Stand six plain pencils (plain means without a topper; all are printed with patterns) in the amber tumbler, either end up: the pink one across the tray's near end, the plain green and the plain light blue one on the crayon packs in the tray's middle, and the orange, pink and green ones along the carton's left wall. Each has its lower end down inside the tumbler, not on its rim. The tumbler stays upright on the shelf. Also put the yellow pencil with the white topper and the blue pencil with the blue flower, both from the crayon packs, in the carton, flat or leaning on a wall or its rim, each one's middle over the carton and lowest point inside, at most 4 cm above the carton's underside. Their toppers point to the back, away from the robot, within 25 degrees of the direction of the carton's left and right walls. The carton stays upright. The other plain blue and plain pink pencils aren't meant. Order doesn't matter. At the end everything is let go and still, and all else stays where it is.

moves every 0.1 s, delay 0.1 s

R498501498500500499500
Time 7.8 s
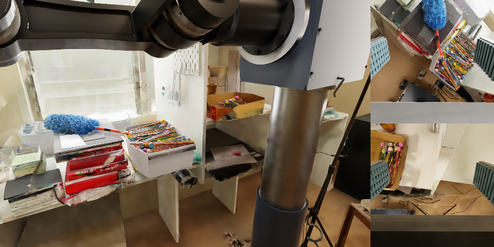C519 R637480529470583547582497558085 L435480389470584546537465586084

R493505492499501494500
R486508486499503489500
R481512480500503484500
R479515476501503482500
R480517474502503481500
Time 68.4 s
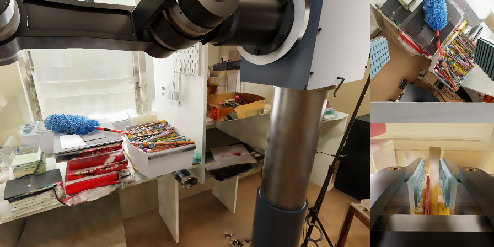C519 R541527569463513592593497538017 L434480390470585544533466588084

L489502526495489495500
L488506533494487495500
L489512540493486495500
L490518547492485495500
L493526553492485495500
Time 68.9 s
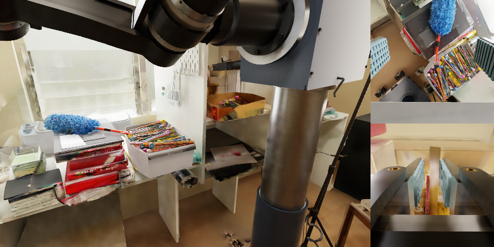C519 R541527569463513592593497538017 L428483407470591528507473596084

L498535557492485496500
L504544559492485497500
L511552559492486497500
L517559557492487498500
L523565552492487499500
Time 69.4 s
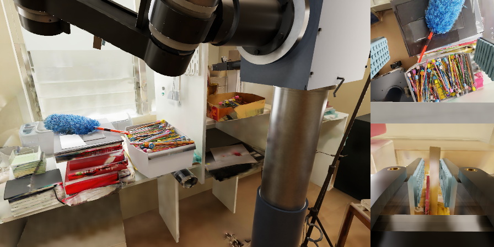C519 R541527569463513592593497538017 L429505437471596507477486596084

L529567546493489499500
L533566539494491499500
L534562531495492499500
L533555523496493499500
L530545516497494499500
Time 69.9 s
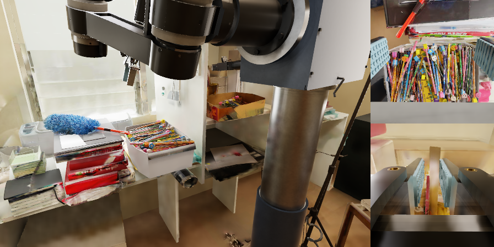C519 R541527569463513592593497538017 L446541458474596490456498590084

L523533511498496499500
L514520506
L505508502
hold
hold
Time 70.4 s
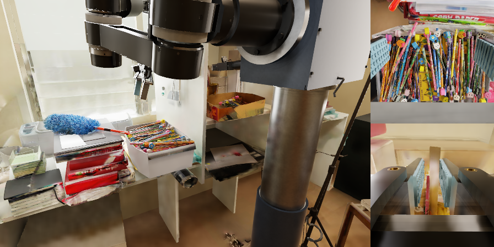C519 R541527569463513592593497538017 L452550461475596487453500588084

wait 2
L500502499499501500500
L498509495499505500500
L497518491500511500500
L497525485500515499500
L500528480500518498500
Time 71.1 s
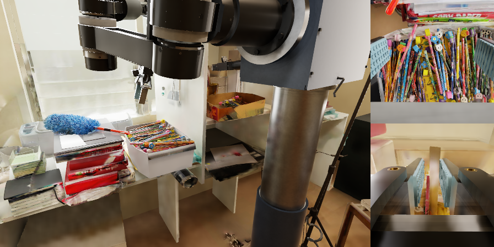C519 R541527569463513592593497538017 L452555459474596490464500593084

L504529477501518498500
L507528475501518498500
L510525476500516498500
L510519480500512499500
L507511487501508499500
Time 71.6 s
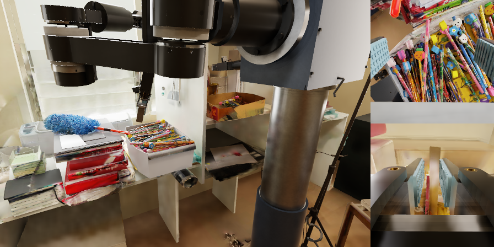C519 R541527569463513592593497538017 L455569447475597499495500600084

L502504495500503499500
hold
hold
hold
hold
